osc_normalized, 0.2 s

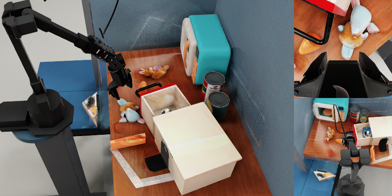R 235 70 76, 18 5 -98, -70 -69 -17, 53. Camera 267 -642 810, 5 67 -74, 100 -7 0

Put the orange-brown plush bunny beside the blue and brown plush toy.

[0.053, 0.165, 0.012, -0.068, 0.046, 0.135, -1.00]
